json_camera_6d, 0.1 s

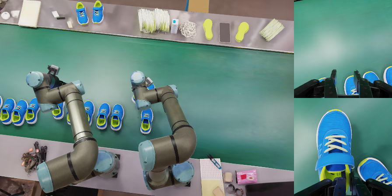R -38 2 1720, 4 34 94, 66 70 -28, 8. L -481 -82 1596, 13 1 99, 93 35 -12, 35. Camera 1714, 0 -32 -95
{"right": {"position": [-0.038, 0.002, 1.720], "rotation": [0.750, -0.631, 0.198, 0.660, 0.698, -0.277], "gripper": 0.008}, "left": {"position": [-0.481, -0.082, 1.596], "rotation": [0.347, -0.937, -0.038, 0.929, 0.349, -0.120], "gripper": 0.035}}

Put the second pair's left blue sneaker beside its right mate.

{"right": {"position": [-0.058, 0.058, 1.710], "rotation": [0.544, -0.799, 0.257, 0.838, 0.500, -0.219], "gripper": 0.000}, "left": {"position": [-0.482, -0.082, 1.596], "rotation": [0.347, -0.937, -0.038, 0.930, 0.349, -0.119], "gripper": 0.036}}
